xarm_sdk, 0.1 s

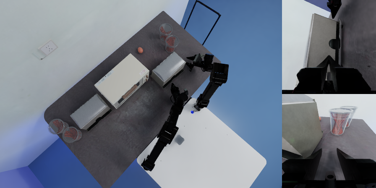R 324 -524 48, 89 20 -42, 21 -98 0, 46. L 264 -266 89, 78 -56 -29, -36 -3 -93, 0. Camera 154 203 1314, 18 -19 -96, -72 -69 0
right.set_servo_cartesian([323.7, -524.5, 48.5, -179.5, -65.2, 12.0])
right.set_gripper_position(446)
left.set_servo_cartesian([263.8, -266.0, 89.1, -107.0, -12.9, -121.5])
left.set_gripper_position(0)

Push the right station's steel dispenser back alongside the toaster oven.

right.set_servo_cartesian([295.6, -501.5, 53.8, -177.6, -64.6, 10.8])
right.set_gripper_position(325)
left.set_servo_cartesian([263.8, -266.1, 88.9, -107.0, -13.0, -121.4])
